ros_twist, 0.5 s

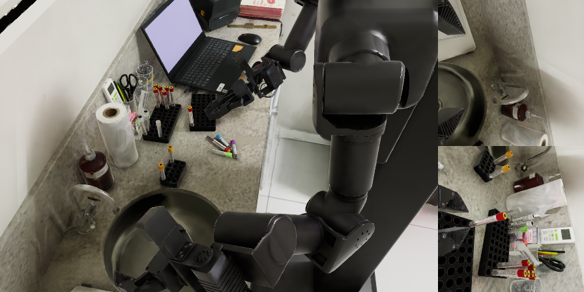R 349 -175 65, 77 46 -44, 43 -88 -18, 23. L 376 442 241, 76 -31 -58, -38 -92 -1, 103. Camera 145 741 932, 12 -66 -74, -98 -18 0

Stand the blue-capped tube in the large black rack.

right_twist: {linear: {x: -0.046, y: 0.052, z: 0.018}, angular: {x: 0.04, y: 0.56, z: -0.45}}
right_gripper: {position: 0.019}
left_twist: {linear: {x: 0.000, y: 0.000, z: 0.000}, angular: {x: 0.00, y: 0.00, z: 0.00}}
left_gripper: {position: 0.103}
